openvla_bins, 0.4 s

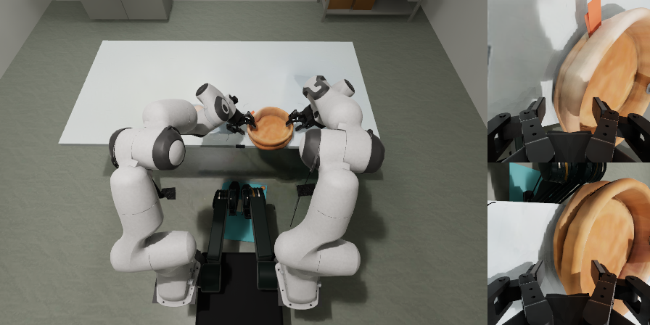R 243 -179 1282, -56 40 73, -83 -29 -48, 58. L 22 -163 1273, 58 40 71, 80 -41 -43, 57. Camera 1088, -1 -48 -87

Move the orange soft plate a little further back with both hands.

126 129 130 128 127 128 41 130 129 130 128 127 129 41
